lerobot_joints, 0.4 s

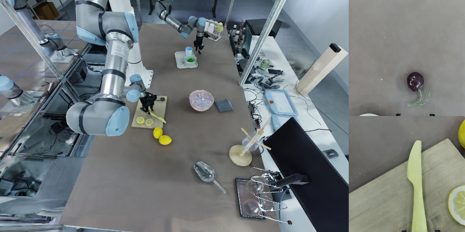R joints 0 -113 127 -68 76 121, 187 -430 51, 22 -13 -97, -49 -87 0, 36. L joints -55 -111 -81 -109 -125 -90, 582 457 55, 0 0 -100, 71 -70 -1, 38. Camera 418 -1145 1008, -3 58 -81, 100 7 1
{"right_j1.pos": -0.5, "right_j2.pos": -112.5, "right_j3.pos": 127.2, "right_j4.pos": -68.1, "right_j5.pos": 76.2, "right_j6.pos": 121.2, "right_grip.pos": 40, "left_j1.pos": -55.4, "left_j2.pos": -111.1, "left_j3.pos": -80.8, "left_j4.pos": -109.1, "left_j5.pos": -125.4, "left_j6.pos": -90.3, "left_grip.pos": 43}

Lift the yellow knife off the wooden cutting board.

{"right_j1.pos": -0.4, "right_j2.pos": -112.1, "right_j3.pos": 126.7, "right_j4.pos": -68.0, "right_j5.pos": 76.2, "right_j6.pos": 121.1, "right_grip.pos": 41, "left_j1.pos": -55.4, "left_j2.pos": -111.1, "left_j3.pos": -80.8, "left_j4.pos": -109.1, "left_j5.pos": -125.4, "left_j6.pos": -90.3, "left_grip.pos": 43}
